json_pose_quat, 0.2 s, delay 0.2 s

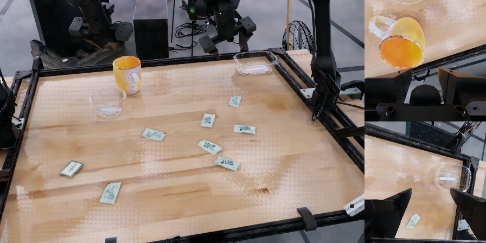R 231 -225 105, 29 -27 -92, 12 -94 31, 80. L 223 163 159, 35 -19 -92, 44 90 -1, 37. Camera -758 120 616, 78 -15 -61, -18 -98 0
{"right": {"position": [0.231, -0.225, 0.105], "rotation": [0.149, 0.976, 0.083, 0.136], "gripper": 0.080}, "left": {"position": [0.223, 0.163, 0.159], "rotation": [0.197, 0.222, 0.954, -0.053], "gripper": 0.037}}

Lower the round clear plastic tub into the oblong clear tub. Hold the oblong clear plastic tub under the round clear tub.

{"right": {"position": [0.265, -0.252, 0.082], "rotation": [0.230, 0.970, -0.002, 0.084]}, "left": {"gripper": 0.038}}
